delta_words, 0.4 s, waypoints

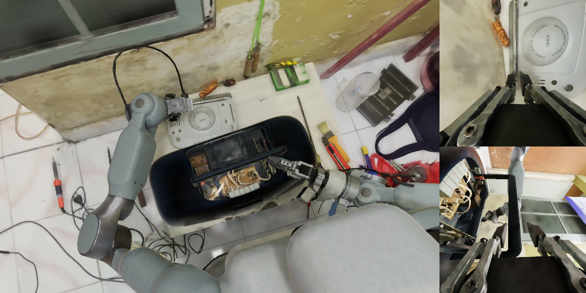R 141 883 188, -93 -9 34, 5 -99 -11, 44. L -139 1116 436, 20 90 39, 18 36 -92, 9. Camera 1192, 0 97 25, 100 0 0

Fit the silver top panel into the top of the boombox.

R right 52 down 6 away 2 tipaway 2 open 1 L left 16 up 7 near 11 tipnear 1 tipright 3 open 1
